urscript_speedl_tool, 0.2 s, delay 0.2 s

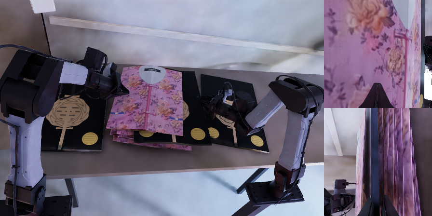R 285 679 702, -80 18 58, 21 98 -2, 10. L -30 650 664, 76 56 33, 59 -81 2, 0. Camera 755, 13 73 67, 98 -17 0

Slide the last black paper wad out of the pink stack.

speedl(in_tool([-0.003, 0.003, -0.002, 0.00, 0.00, 0.00]), a=5) # right
rq_move(255) # right
speedl(in_tool([0.000, 0.000, 0.000, 0.00, 0.00, 0.00]), a=5) # left
rq_move(255) # left
